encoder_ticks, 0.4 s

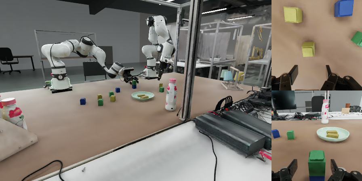R joints -48 -78 121 -102 -24 145 123, 299 91 53, 95 2 -30, 2 -100 0, 76. L joints -20 10 -4 -138 -16 140 -51, 407 309 90, -18 -13 -98, 65 -76 -2, 65. Camera 1441 -610 386, -81 51 -29, 53 85 0
1505,1166,3425,886,1778,3703,3444,76,1818,2163,2003,479,1871,3639,1464,65

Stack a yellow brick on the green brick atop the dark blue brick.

1516,1176,3425,872,1776,3695,3443,76,1833,2159,2010,446,1845,3684,1483,64
